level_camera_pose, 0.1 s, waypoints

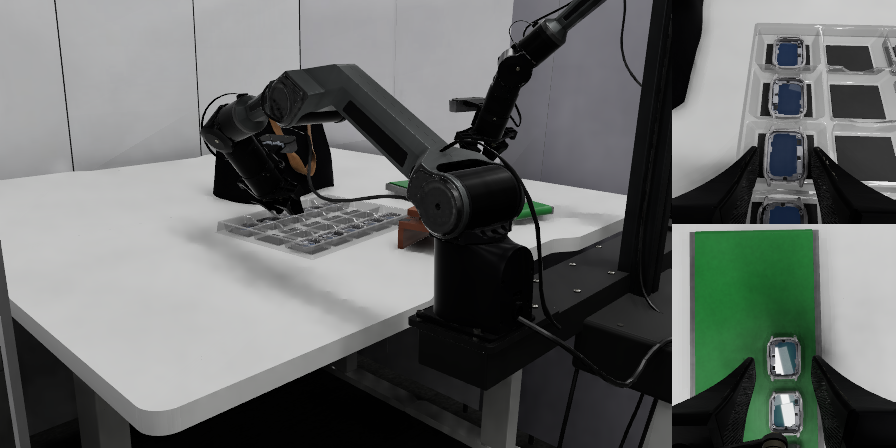R 285 220 1263, -20 91 36, 87 -1 49, 46. L -88 282 1119, 41 76 50, 77 0 -64, 43. Camera 302, 0 27 96, 100 0 0
R571555566480591536587499549046 L478571530541576550577500436043

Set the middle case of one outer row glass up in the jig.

R557551557468593515592527527050 L478570530540577550577501436031
